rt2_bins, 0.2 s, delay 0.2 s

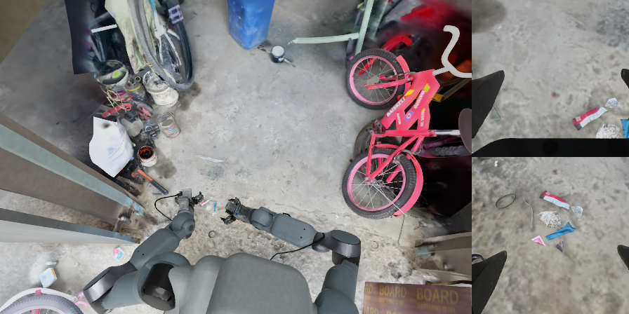R 317 181 113, 11 66 -74, 99 -16 0, 100. L 348 378 146, 62 25 -74, 36 -93 -1, 100. Camera 101 54 1454, 36 10 -93, 27 -96 0

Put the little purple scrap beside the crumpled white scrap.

1 128 128 128 128 128 128 0 128 128 128 128 128 128 0
